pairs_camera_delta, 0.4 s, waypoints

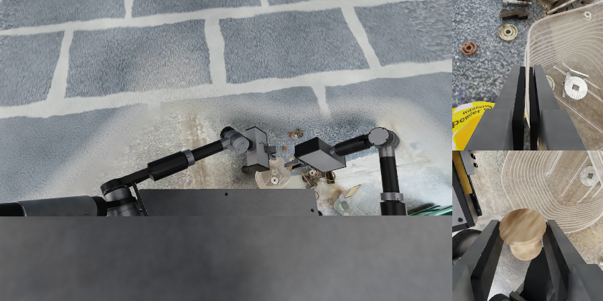R 236 58 788, -59 32 74, 80 38 47, 23. L 197 30 898, 65 28 70, 1 93 -38, 2. Base. Camera 984, 0 -36 -93

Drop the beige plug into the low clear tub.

R: position x=-3 y=+7 z=+25 rotation rx=+0.3 ry=+0.0 rz=+0.2 grip=-4 | L: rotation rx=+0.1 ry=+0.0 rz=+0.1 grip=-2 | base forward=+0 left=+0 turn_left=+0.0
